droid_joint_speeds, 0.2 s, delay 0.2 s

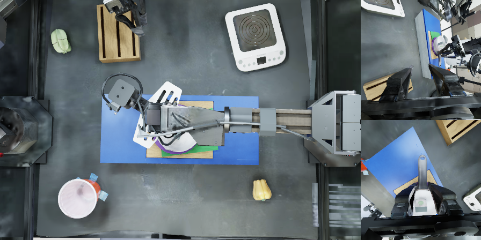R joints -3 25 -18 -7 68 30, 40 59 135, 12 22 -97, 87 -50 0, 30. L joints 53 27 -15 -47 94 51, 248 86 182, -61 -46 -65, -76 10 64, 41. Camera -17 -1 848, 6 -1 -100, 0 -100 1

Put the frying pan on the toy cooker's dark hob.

[-0.04, -0.08, -0.25, 0.05, 0.30, -0.18, 1.00, 0.00, 0.00, 0.00, 0.01, 0.00, 0.00, 0.34]
